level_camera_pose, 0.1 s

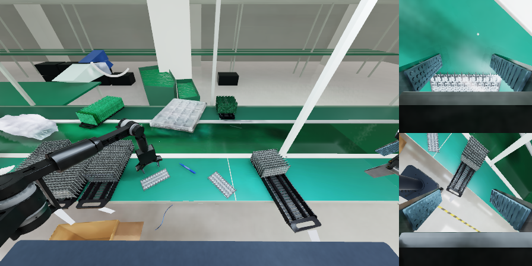R 497 311 244, 0 95 30, 76 -20 62, 84. L -309 732 529, -8 99 12, 83 0 56, 84. Base. Camera 750, 0 63 77, 100 0 0
R624578311500595530576480562084 L423683382492599512583500556084 B500500500

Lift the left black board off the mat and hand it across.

L423684382
